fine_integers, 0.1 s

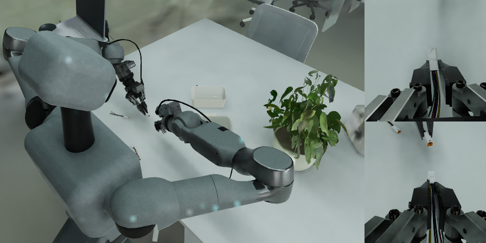R 381 183 89, 16 73 -67, 97 -23 -2, 8. L 399 291 65, 4 -57 -82, -100 -7 1, 9. Camera -144 -518 999, 48 50 -72, 72 -69 0
38089,18259,8925,-19445,-15288,-8514,831,39884,29123,6464,19485,-18131,6019,948

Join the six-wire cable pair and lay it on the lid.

38722,17292,9941,-18938,-15837,-8440,0,39899,26204,8927,18857,-18713,6069,0
